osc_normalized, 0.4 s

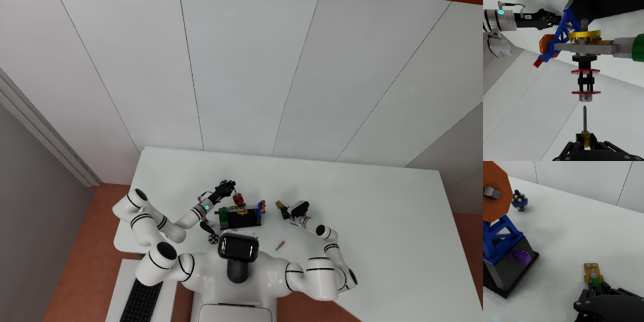R 401 -208 16, 56 43 -71, 61 -80 0, 13. L 400 62 271, 78 -61 -15, 44 70 -56, 13. Camera -161 6 1423, 51 2 -86, 8 -100 3

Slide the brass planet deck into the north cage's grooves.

[0.015, 0.008, 0.138, -0.002, -0.004, 0.007, 1.00, 0.000, 0.000, 0.000, 0.000, 0.000, 0.000, 1.00]
